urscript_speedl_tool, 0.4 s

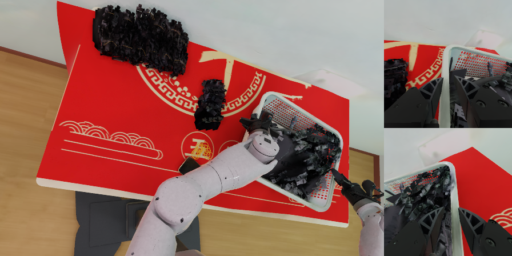R 915 739 -21, 9 68 73, 88 29 -38, 28. L 542 738 204, 48 61 63, 88 -28 -39, 29. Camera 877, 32 93 18, 94 -33 0

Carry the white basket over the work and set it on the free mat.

speedl(in_tool([-0.009, -0.001, 0.011, 0.00, 0.00, 0.00]), a=5) # right
rq_move(167) # right
speedl(in_tool([-0.013, 0.000, 0.010, 0.00, 0.00, 0.00]), a=5) # left
rq_move(166) # left
